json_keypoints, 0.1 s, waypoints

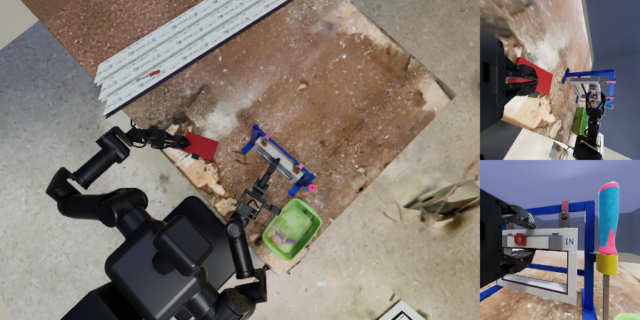R 538 3 175, 97 23 -1, -1 0 -100, 54. L 314 346 74, 60 -63 -50, -72 -69 0, 0. Camera 247 -63 1492, 13 13 -98, 72 -69 0
{"right": {"points": [421.2, -24.8, 175.6, 538.2, 3.1, 211.6, 537.6, 2.9, 137.6]}, "left": {"points": [242.2, 421.5, 133.1, 307.1, 339.5, 73.5, 321.6, 353.3, 73.6]}}

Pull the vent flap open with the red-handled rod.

{"right": {"points": [421.7, -25.1, 175.5, 538.6, 2.6, 193.6, 538.2, 2.5, 155.0]}, "left": {"points": [237.3, 436.0, 135.7, 302.9, 343.9, 85.6, 339.2, 391.5, 81.4]}}
